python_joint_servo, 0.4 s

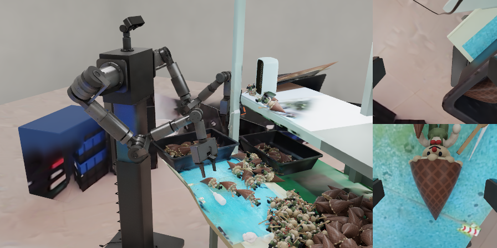R joints 131 -105 -101 -74 -14 105 34, 506 -149 76, 25 -10 -96, -36 -93 0, 80. L joints -115 -88 105 -110 -12 134 -21, 448 417 146, -2 0 -100, -1 -100 0, 80. Camera 938 -1679 910, -32 88 -34, 94 34 0
right.servo_j([2.295, -1.838, -1.766, -1.293, -0.249, 1.827, 0.591])
right.gripper.move(0.080)
left.servo_j([-2.012, -1.532, 1.833, -1.922, -0.216, 2.344, -0.364])
left.gripper.move(0.080)

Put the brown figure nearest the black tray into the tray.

right.servo_j([2.314, -1.787, -1.812, -1.228, -0.175, 1.781, 0.651])
right.gripper.move(0.079)
